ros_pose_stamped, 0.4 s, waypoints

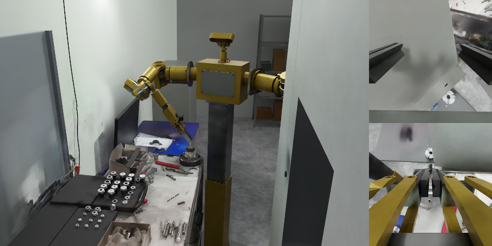R 426 -3 143, -23 52 -82, 92 40 0, 5. L 201 544 423, 76 -2 -64, -37 -84 -40, 91. Camera 1944 778 865, -83 -44 -34, -47 88 0
right_pose: {position: {x: 0.4257, y: -0.0033, z: 0.1429}, orientation: {x: -0.525, y: -0.797, z: -0.163, w: 0.250}}
right_gripper: {position: 0.0047}
left_pose: {position: {x: 0.2012, y: 0.5436, z: 0.4228}, orientation: {x: -0.868, y: 0.264, z: -0.407, w: 0.109}}
left_gripper: {position: 0.0910}

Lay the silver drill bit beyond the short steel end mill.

right_pose: {position: {x: 0.4381, y: -0.0020, z: 0.1773}, orientation: {x: -0.493, y: -0.828, z: -0.166, w: 0.208}}
right_gripper: {position: 0.0000}
left_pose: {position: {x: 0.2012, y: 0.5435, z: 0.4229}, orientation: {x: -0.867, y: 0.264, z: -0.407, w: 0.110}}
